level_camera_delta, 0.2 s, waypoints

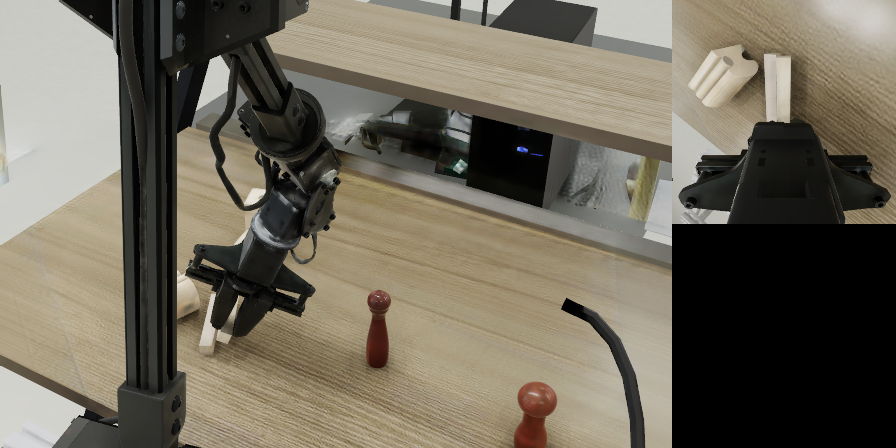R -85 470 567, -41 91 2, 91 41 -2, 9. Camera 502, 0 56 83, 100 0 0

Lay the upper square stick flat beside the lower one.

R501510493502501498491
